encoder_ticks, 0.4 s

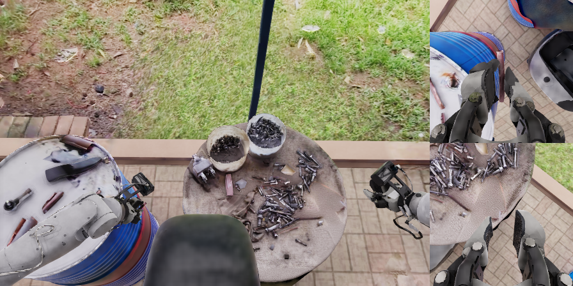R joints 98 -38 -126 -91 -1 -50 -6, 399 -492 192, 54 45 -71, 64 -77 0, 27. L joints 8 -10 -10 -132 9 8 -64, 346 231 109, 32 -21 -92, -70 -72 -7, 6. Camera 64 -34 1136, 46 2 -89, 2 -100 -1
3161,1614,610,1014,2039,1474,1981,27,2139,1935,1929,542,2154,2135,1321,6

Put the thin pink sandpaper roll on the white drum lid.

3161,1614,610,1014,2039,1474,1981,28,2170,2194,1961,580,2180,1837,1446,2
